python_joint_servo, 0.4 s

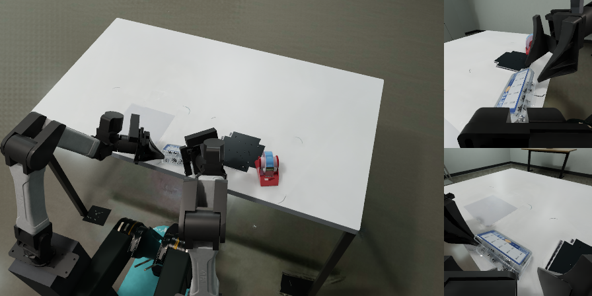R joints 17 106 52 26 -23 -11, 432 -55 50, 66 62 -43, 68 -73 -1, 71. L joints -6 114 52 28 54 29, 418 76 21, 40 -86 -33, -91 -42 -1, 1. Camera -210 -371 1049, 57 21 -80, 34 -94 0
right.servo_j([0.300, 1.849, 0.900, 0.462, -0.409, -0.193])
right.gripper.move(0.071)
left.servo_j([-0.113, 1.995, 0.915, 0.487, 0.935, 0.505])
left.gripper.move(0.001)

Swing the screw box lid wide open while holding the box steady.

right.servo_j([0.292, 1.882, 0.896, 0.500, -0.418, -0.199])
right.gripper.move(0.072)
left.servo_j([-0.114, 1.999, 0.920, 0.450, 0.931, 0.512])
left.gripper.move(0.002)
